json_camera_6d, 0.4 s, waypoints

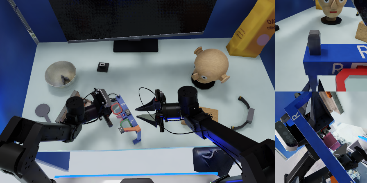R 5 79 736, -98 8 19, 15 91 39, 28. L -82 46 841, 84 -32 44, 50 77 -40, 8. Camera 864, 0 -46 -89
{"right": {"position": [0.005, 0.079, 0.736], "rotation": [0.145, -0.408, 0.901, 0.148, 0.910, 0.388], "gripper": 0.028}, "left": {"position": [-0.082, 0.046, 0.841], "rotation": [0.210, -0.555, -0.805, 0.498, 0.769, -0.400], "gripper": 0.008}}

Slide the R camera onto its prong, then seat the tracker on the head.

{"right": {"position": [0.020, 0.105, 0.752], "rotation": [0.007, -0.860, 0.510, 0.017, 0.510, 0.860], "gripper": 0.028}, "left": {"position": [-0.082, 0.046, 0.842], "rotation": [0.209, -0.555, -0.805, 0.499, 0.768, -0.400], "gripper": 0.000}}
